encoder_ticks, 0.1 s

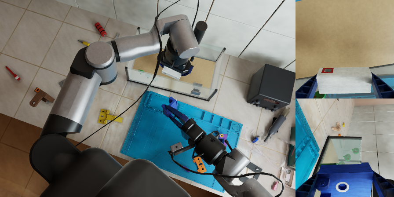R joints -68 -55 95 -101 139 25 21, 342 79 123, 10 97 -23, 4 23 97, 78. L joints -85 43 -69 -56 87 88 43, 489 179 100, -1 1 -100, 25 -97 -1, 77. Camera 127 12 1055, 21 17 -96, 64 -77 0
1273,1417,3132,901,3635,2328,2281,78,1076,2532,1268,1407,3040,3054,2538,77

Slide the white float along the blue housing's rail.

1273,1417,3132,901,3635,2328,2281,37,1019,2558,1289,1398,3066,3116,2534,36
